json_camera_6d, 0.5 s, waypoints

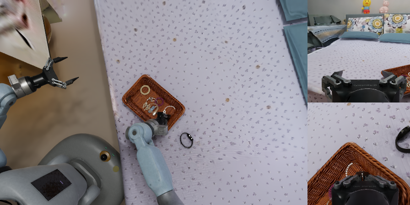R 85 70 1146, 47 -21 86, 8 98 20, 4. L -353 -156 948, 83 -44 35, 50 86 -11, 104. Camera 1166, 0 -13 -99
{"right": {"position": [0.085, 0.070, 1.146], "rotation": [0.879, 0.028, -0.477, 0.076, 0.977, 0.198], "gripper": 0.004}, "left": {"position": [-0.353, -0.156, 0.948], "rotation": [0.253, -0.270, -0.929, 0.504, 0.856, -0.112], "gripper": 0.104}}

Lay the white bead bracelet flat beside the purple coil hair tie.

{"right": {"position": [0.085, 0.072, 1.150], "rotation": [0.878, 0.029, -0.478, 0.075, 0.978, 0.196], "gripper": 0.000}, "left": {"position": [-0.353, -0.156, 0.948], "rotation": [0.253, -0.270, -0.929, 0.504, 0.856, -0.112], "gripper": 0.104}}
